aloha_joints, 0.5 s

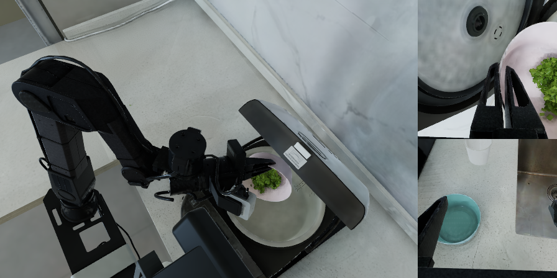R joints 1 0 -1 5 1 -1, 133 -326 188, 91 3 -41, 4 -100 2, 101. L joints -51 89 -32 -66 31 73, 354 91 282, 92 -35 -18, -32 -39 -87, 4. Camera 147 -5 768, 26 38 -89, 82 -57 0
[-0.898, 1.559, -0.556, -1.147, 0.546, 1.276, 0.04, 0.014, -0.005, -0.010, 0.088, 0.018, -0.012, 1.00]

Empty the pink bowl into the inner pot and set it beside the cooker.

[-1.037, 1.639, -0.644, -1.131, 0.688, 1.873, 0.00, 0.014, -0.005, -0.010, 0.088, 0.018, -0.012, 1.00]
